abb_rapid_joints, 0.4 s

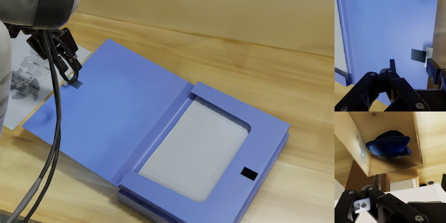R joints -4 -62 -8 -162 -3 126 -7, 347 -361 376, 45 2 -89, -1 100 1, 87. L joints -16 27 56 -124 -49 104 69, 430 491 112, 1 -56 -83, -1 83 -56, 49. Camera -78 -110 954, 50 33 -80, 55 -83 0
T_ROB_R: MoveAbsJ [-3.5,-62.2,-7.6,-161.8,-2.7,126.0,-7.2], vmax, fine, tool0;
T_ROB_R: g_MoveTo 87.3;
T_ROB_L: MoveAbsJ [-16.4,27.0,55.8,-123.8,-48.9,104.0,68.6], vmax, fine, tool0;
T_ROB_L: g_MoveTo 49.3;

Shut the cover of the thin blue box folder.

T_ROB_R: g_MoveTo 87.4;
T_ROB_L: MoveAbsJ [-12.7,29.6,54.4,-121.0,-49.6,100.9,70.2], vmax, fine, tool0;
T_ROB_L: g_MoveTo 49.8;
